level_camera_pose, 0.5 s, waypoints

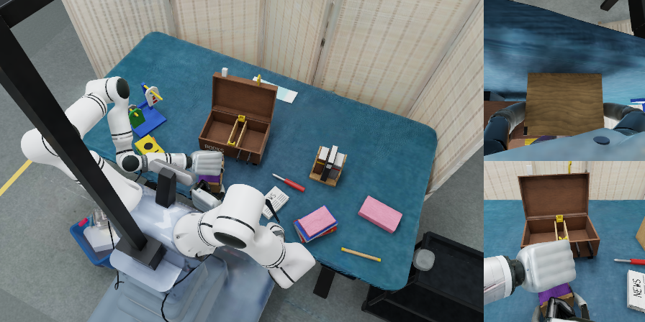R -109 1113 584, 7 50 86, -100 0 8, 77, tips -5 78 139, -13 143 153, -15 87 76, -34 78 72, -51 80 66. L -103 1082 643, 3 94 34, 100 0 -9, 17, tips 1 95 119, 21 114 147, 21 87 84, 37 78 73, 54 80 67. Camera 1155, 1 85 53, 100 -1 0
R473778396507550586400500508077t500500500i500500500m500500500r500500500l500500500 L474770411503594534600500491017t500500500i500500500m500500500r500500500l500500500

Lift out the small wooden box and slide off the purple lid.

R473778396507550586400500508030 L454770413503594534600499493000i500499500
